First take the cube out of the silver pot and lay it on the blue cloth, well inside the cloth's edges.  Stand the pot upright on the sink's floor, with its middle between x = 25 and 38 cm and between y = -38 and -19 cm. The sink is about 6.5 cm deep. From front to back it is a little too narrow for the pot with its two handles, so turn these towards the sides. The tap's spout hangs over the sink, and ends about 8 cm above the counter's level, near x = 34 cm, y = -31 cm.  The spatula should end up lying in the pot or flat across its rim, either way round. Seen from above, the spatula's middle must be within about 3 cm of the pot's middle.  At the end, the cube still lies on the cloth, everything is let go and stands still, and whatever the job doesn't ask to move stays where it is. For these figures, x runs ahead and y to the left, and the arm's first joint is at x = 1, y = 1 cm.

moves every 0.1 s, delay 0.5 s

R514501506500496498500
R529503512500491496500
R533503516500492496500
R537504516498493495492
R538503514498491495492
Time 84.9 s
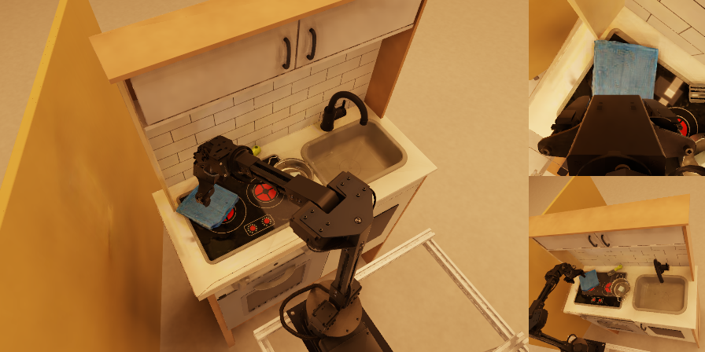C557 R473669350482598509457501410056

R537503514498493496495
R538503514498493496500
R539503514498492495500
R536503513498492496500
R537504514498492495493
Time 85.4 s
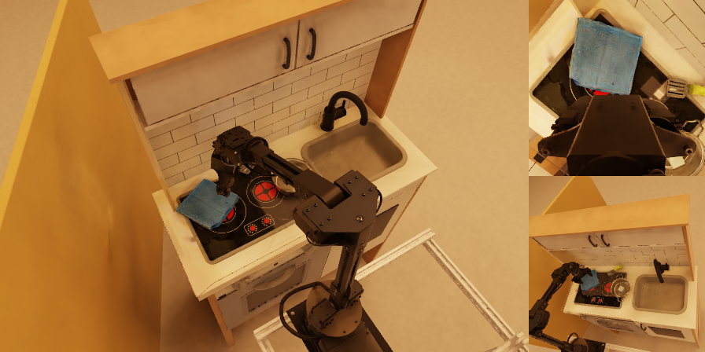C557 R485670357487599509473505404049

R537505514498492495493
R535505514498492496495
R524503509498495497500
R520503507498497497500
R519503506498495497500
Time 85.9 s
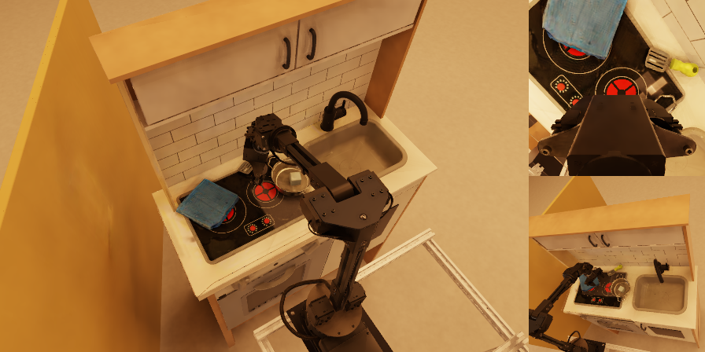C557 R499670363491599506487505401048

R519504506498495497500
R517503505498497498500
R514503504498497498500
R513503503498497498500
R512503502498497498500
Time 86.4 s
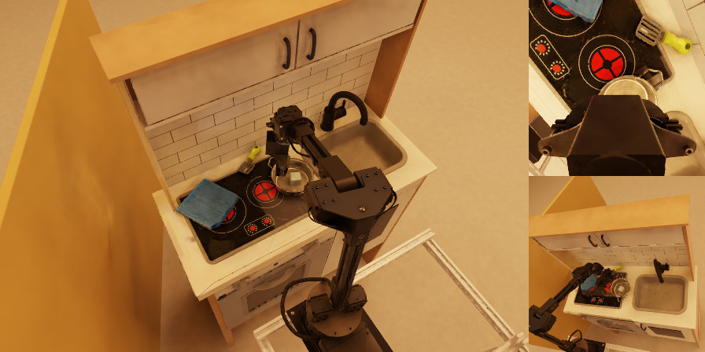C557 R510671368495600504498504400042

R511502503498497498500
R511502503498497498500
R510502502498498498500
R508503500
R505502499
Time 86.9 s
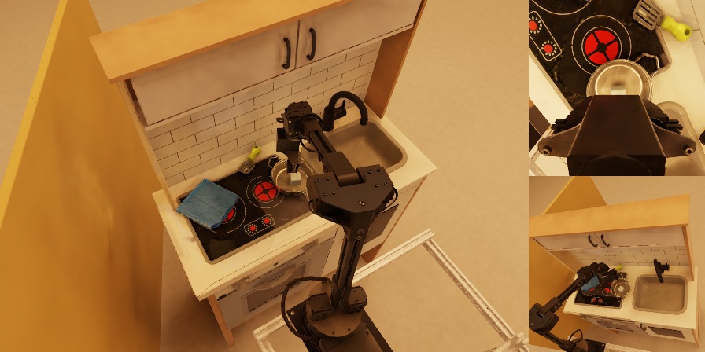C557 R516672371497600503503503400042

R504502499
R504502499
R504502499
R503502499
R502501500
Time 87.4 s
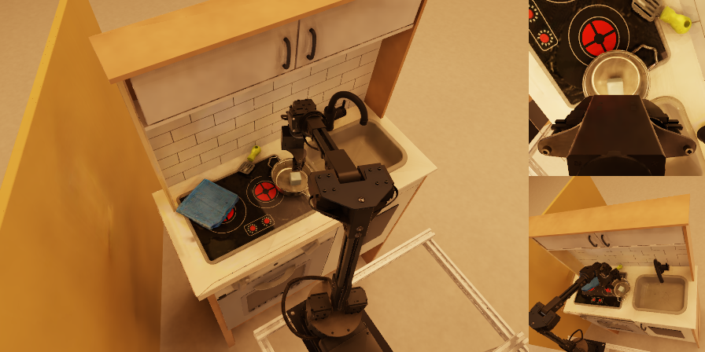C557 R518672372498600503505503400042

hold
hold
hold
hold
R498512499
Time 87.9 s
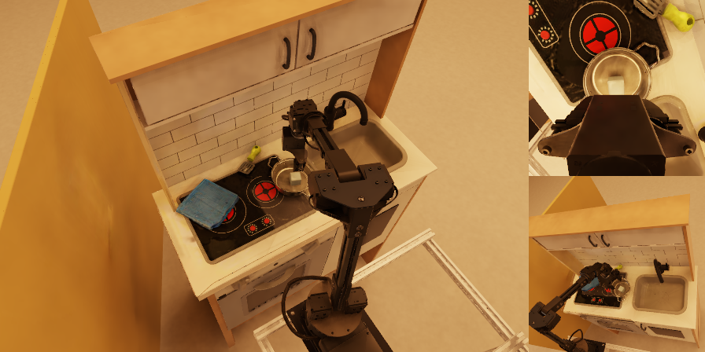C557 R519672372499600502506502400042

R496524498
R496530498
R497530497
R497520498
R497516498
R497516499
R497515498
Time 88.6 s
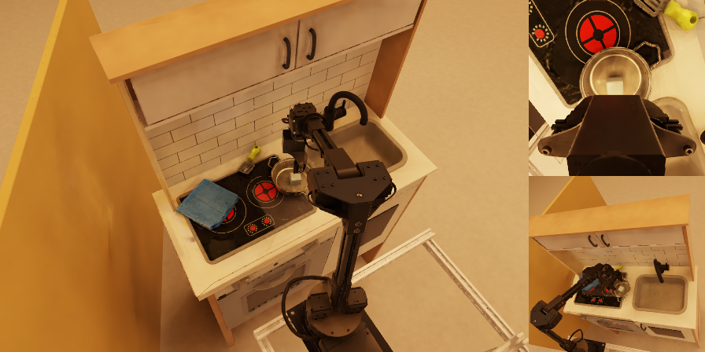C557 R519676372499600501506501400042

R497511498
R497509499
R497509499
R497510499
R497510499
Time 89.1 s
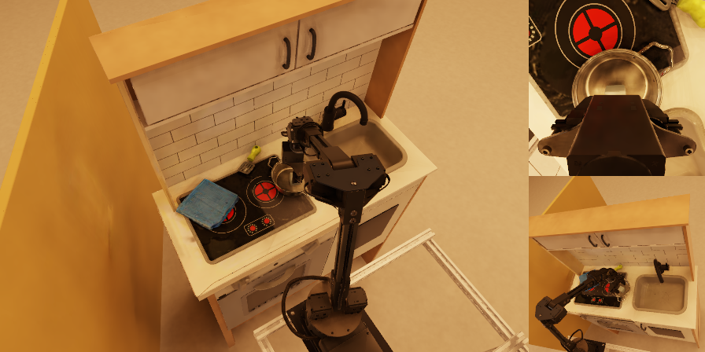C557 R519685372499600501506501400042

R498510499
R497508498
R497505498501500500473
R498503499501501501473
R498502499501501501484
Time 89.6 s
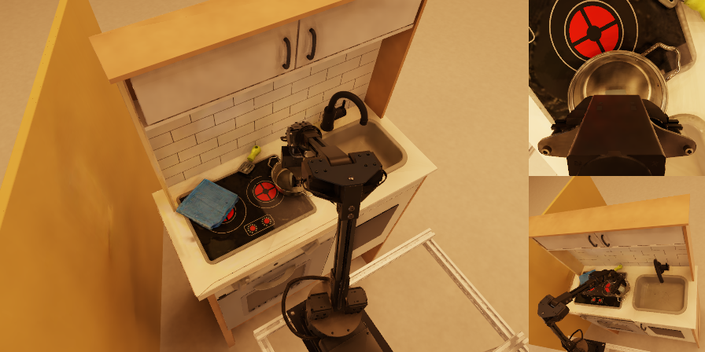C557 R519689372500600501506501400042

R497502499501500500491
R497502499501500500491
R498501499501500500491
R498501499
hold
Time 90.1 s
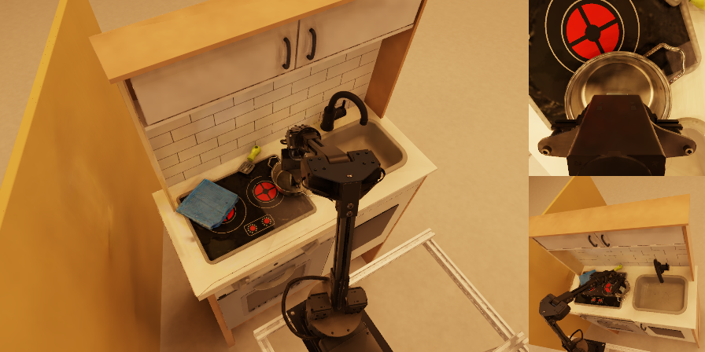C557 R519691372500600501506501400024

R499501499
hold
hold
R500482500
R501462501
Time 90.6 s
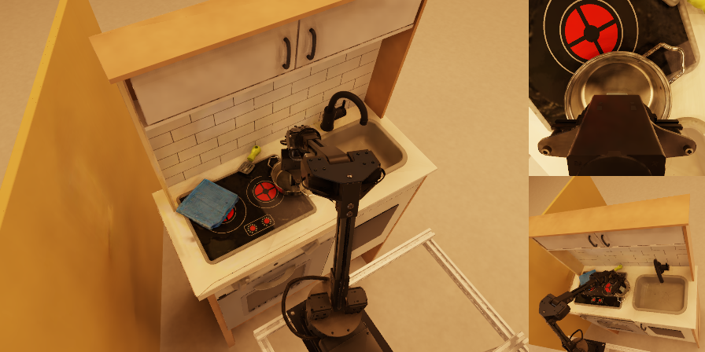C557 R519691372499600502506502400024

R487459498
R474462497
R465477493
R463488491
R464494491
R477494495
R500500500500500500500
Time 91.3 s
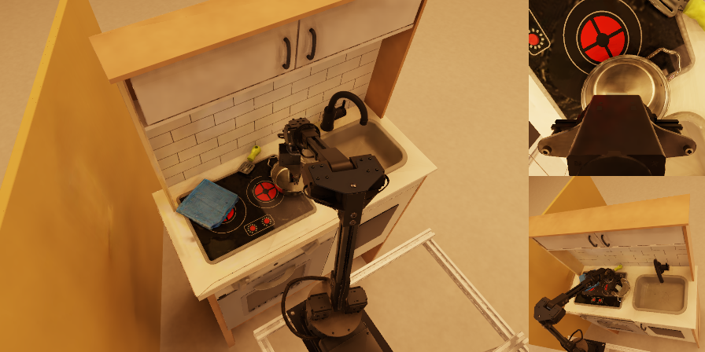C557 R516683370500600499505499400021

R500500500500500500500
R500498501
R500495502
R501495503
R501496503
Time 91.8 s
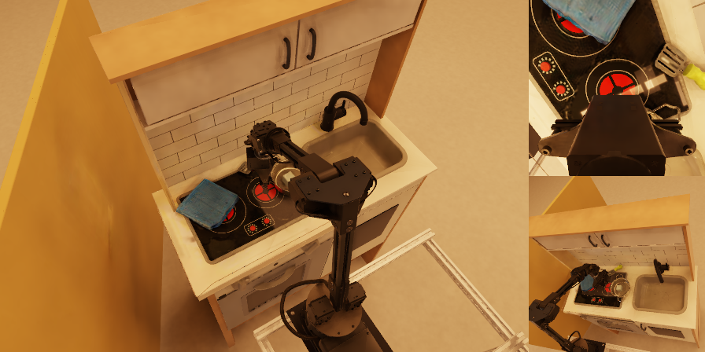C557 R501681365500600500507500400015

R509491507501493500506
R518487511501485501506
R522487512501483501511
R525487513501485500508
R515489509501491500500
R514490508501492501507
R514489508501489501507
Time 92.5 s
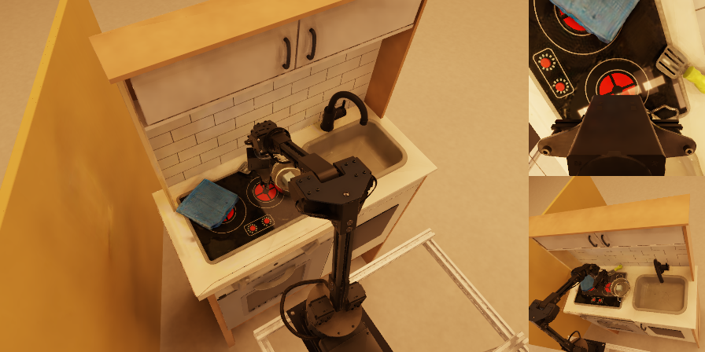C557 R502681365500600500520500402020

R516489508501492500500
R511491506501496500500
R509492505501496501507
R510492505500494501507
R510491506501494500500
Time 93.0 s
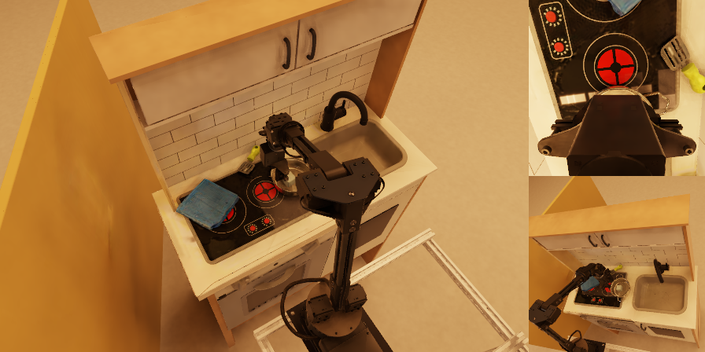C557 R509678368500600500540500409031

R510491506501495500500
R510492505500494501500
R510492505500496500500
R507494504
R503495502
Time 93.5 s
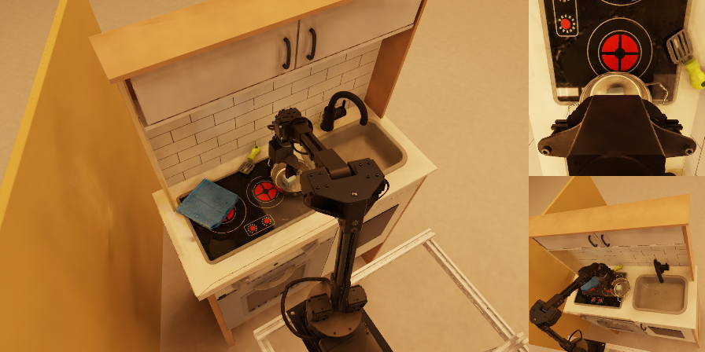C557 R513677370499600500552501415040

R503495502
R503495502
R503495502
R503497501
R502498500
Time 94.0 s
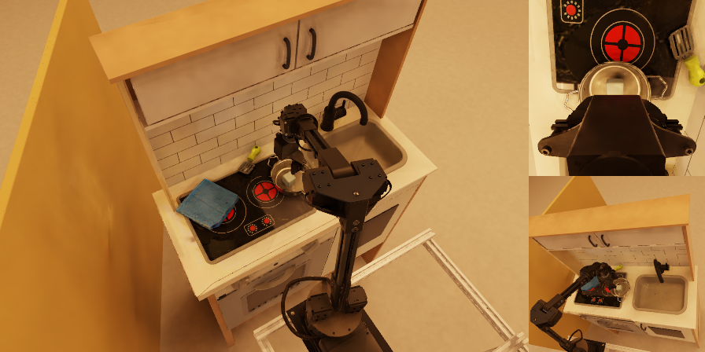C557 R515676372499600500557501418040

R501498501
hold
hold
hold
hold
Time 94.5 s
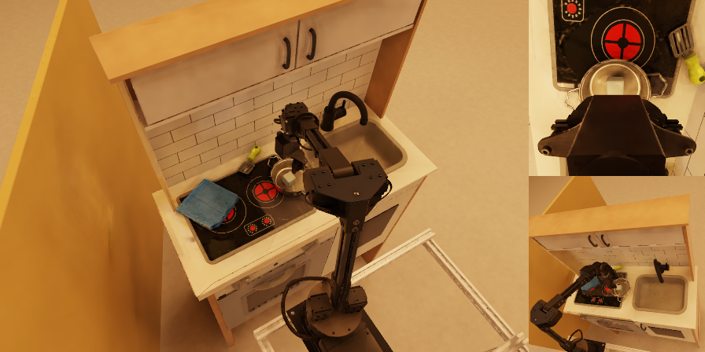C557 R516675372499600500557500418040

R498514498501499501500
R497525496
R496526496
R496525496
R497525496
R497523496
R497518496
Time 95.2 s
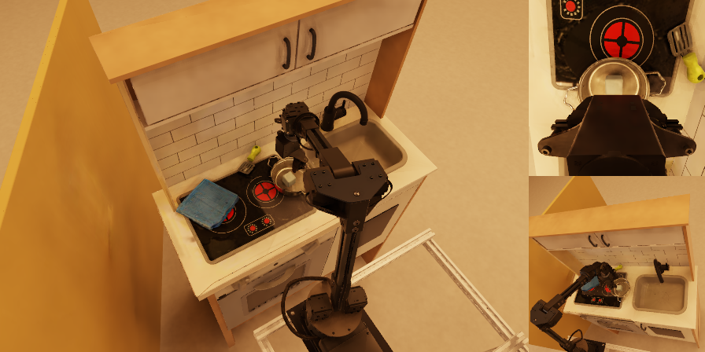C557 R516676372499600502558502418040

R497516497
R497515497
R497515497
R497514497
R497514497
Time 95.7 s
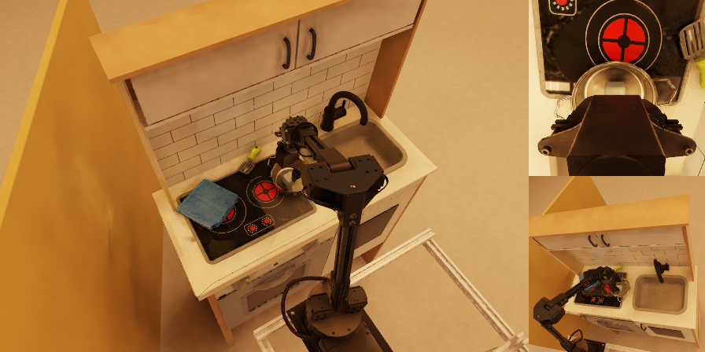C557 R516684372499600503558503418040

R497514497
R497511497498499500475
R497509496498499500475
R497507497499500500485
R497506497499500500491
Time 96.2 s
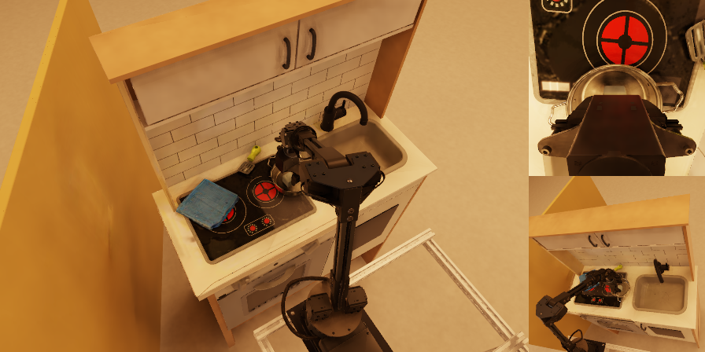C557 R516688372499600503558503418040

R497506497499500500491
R496506498499500500491
R497505498
R498505497
R498504498
